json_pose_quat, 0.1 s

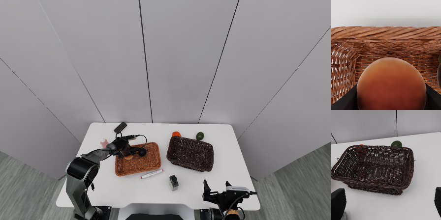R 116 -289 282, 89 3 -46, -2 -100 -10, 100. L 343 201 72, 15 4 -99, 23 -97 0, 58. Camera -64 -50 1000, 66 0 -75, 1 -100 1
{"right": {"position": [0.116, -0.289, 0.282], "rotation": [0.036, -0.855, 0.033, -0.517], "gripper": 0.100}, "left": {"position": [0.343, 0.201, 0.072], "rotation": [0.010, -0.990, -0.115, -0.077], "gripper": 0.058}}

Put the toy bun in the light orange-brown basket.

{"left": {"position": [0.340, 0.199, 0.055], "rotation": [0.011, -0.991, -0.113, -0.075], "gripper": 0.017}}
